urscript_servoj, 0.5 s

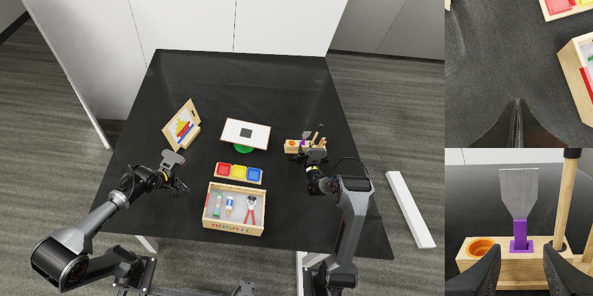R joints 4 124 -53 -1 -59 0, 528 -317 77, 98 3 -20, 2 -100 -1, 39. L joints -21 69 -47 2 43 -1, 266 206 190, 43 -19 -88, -41 -91 0, 0. Camera -137 33 999, 57 2 -82, 6 -100 2
servoj([0.0664, 2.1689, -0.9166, -0.0161, -1.0317, -0.0080]) # right
rq_move(162) # right
servoj([-0.3617, 1.1996, -0.8157, 0.0268, 0.7586, -0.0237]) # left
rq_move(255) # left

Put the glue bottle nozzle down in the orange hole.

servoj([0.2769, 1.6951, -0.7872, -0.0591, -0.4023, 0.3612]) # right
rq_move(159) # right
